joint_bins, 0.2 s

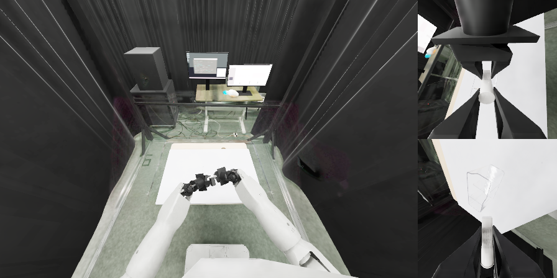R joints -5 -16 31 93 -126 1 -54, 526 23 171, 38 52 -77, -80 -23 -55, 20. L joints -9 20 -19 -101 -37 3 38, 500 62 191, 56 -60 -56, -80 -23 -56, 24. Torso joints -239. Base. Camera 158 60 934, 69 1 -73, 1 -100 -1

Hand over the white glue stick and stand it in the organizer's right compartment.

128 128 128 128 128 128 128 159 128 128 128 128 128 128 128 47 128 128 128 128
